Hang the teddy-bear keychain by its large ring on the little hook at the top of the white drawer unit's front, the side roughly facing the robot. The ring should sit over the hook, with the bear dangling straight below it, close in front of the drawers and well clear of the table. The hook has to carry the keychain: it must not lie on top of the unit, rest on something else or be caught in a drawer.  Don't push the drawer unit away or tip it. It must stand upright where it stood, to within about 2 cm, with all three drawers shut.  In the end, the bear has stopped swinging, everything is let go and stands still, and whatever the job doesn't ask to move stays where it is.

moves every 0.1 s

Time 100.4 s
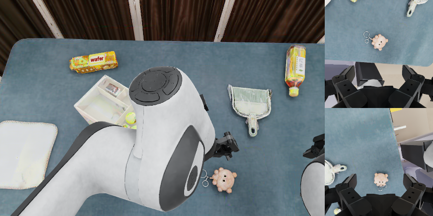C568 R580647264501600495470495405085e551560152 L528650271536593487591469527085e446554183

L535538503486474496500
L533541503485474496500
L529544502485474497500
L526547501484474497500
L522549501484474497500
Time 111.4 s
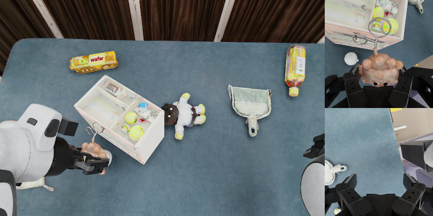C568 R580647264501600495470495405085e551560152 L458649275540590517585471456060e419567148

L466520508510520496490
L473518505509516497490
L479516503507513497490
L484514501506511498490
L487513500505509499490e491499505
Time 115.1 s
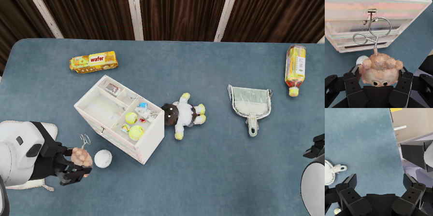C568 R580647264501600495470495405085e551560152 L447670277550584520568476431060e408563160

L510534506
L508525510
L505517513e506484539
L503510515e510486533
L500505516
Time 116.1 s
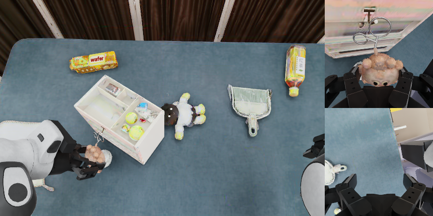C568 R580647264501600495470495405085e551560152 L453677281551584519568475431060e407558174

L499505517
L498507515
L497508514
L496509512e514491523
L495509511e515492522
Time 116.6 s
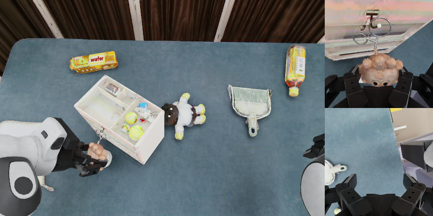C568 R580647264501600495470495405085e551560152 L454678282551584519568474431060e408557179

L495509510
L495509509
L496507509
L496505509
L497504509
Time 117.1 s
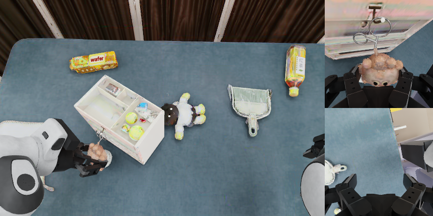C568 R580647264501600495470495405085e551560152 L453680282551584519568474431060e409556181

L497503510
L497503510
L497503509
L497503508
L498502505
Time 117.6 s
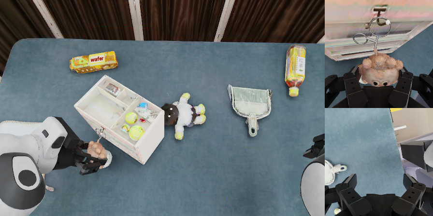C568 R580647264501600495470495405085e551560152 L453680284550584520568476430060e410555183

L499501503
hold
hold
hold
hold
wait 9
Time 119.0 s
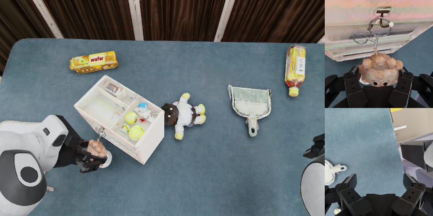C568 R580647264501600495470495405085e551560152 L453680285550584520567476430060e411555184

hold
L500501498
L499501498
L499501498
hold
hold
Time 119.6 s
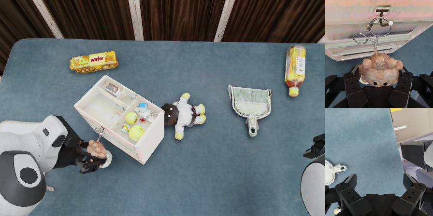C568 R580647264501600495470495405085e551560152 L452680285550584520568476430060e411555184

hold
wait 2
L500500500500500500525
L500500500500500500525
L500500500500500500525
L500500500500500500519
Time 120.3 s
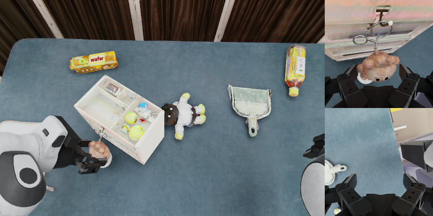C568 R580647264501600495470495405085e551560152 L452680285550584520568476430079e411555184

L500500500500500500510
hold
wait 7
L497495499
L494490497
L488479494
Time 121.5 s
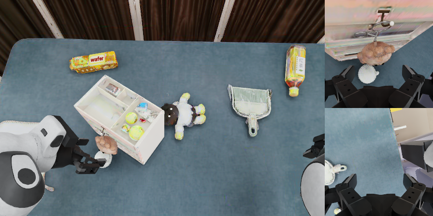C568 R580647264501600495470495405085e551560152 L451679285549584521568477430085e411555181

L484470491
L481463489
L480460488
L487470489
L494481492
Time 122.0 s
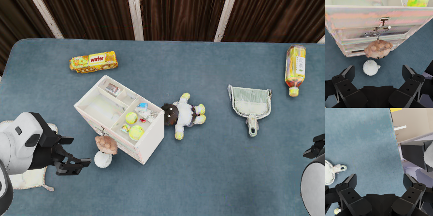C568 R580647264501600495470495405085e551560152 L444668283550584522568478430085e413559167

L500491494
L503499494497501500500
L502502494496501501500
L502502495496501501500
L501500497
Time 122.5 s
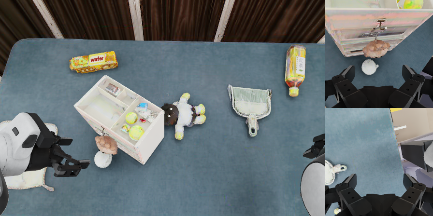C568 R580647264501600495470495405085e551560152 L445667282550584521568477430085e413560164

hold
hold
L498498501
L498498502
L498498502
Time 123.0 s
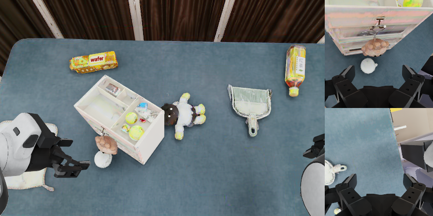C568 R580647264501600495470495405085e551560152 L444667281550584519568476430085e413560164

L499498502
hold
hold
hold
hold
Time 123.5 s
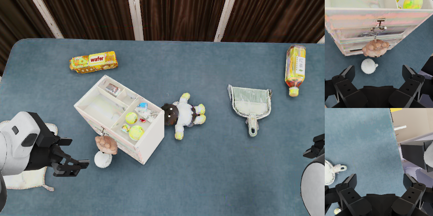C568 R580647264501600495470495405085e551560152 L444667282550584520568476430085e413560164

hold
hold
hold
hold
hold
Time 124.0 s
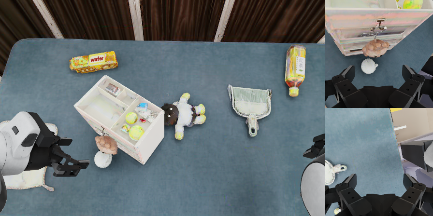C568 R580647264501600495470495405085e551560152 L444667282550584520568476430085e413560164

hold
hold
hold
hold
hold
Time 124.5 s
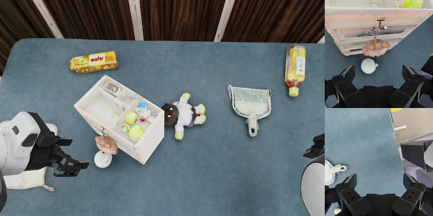C568 R580647264501600495470495405085e551560152 L444667281550584519568476430085e413560164

done
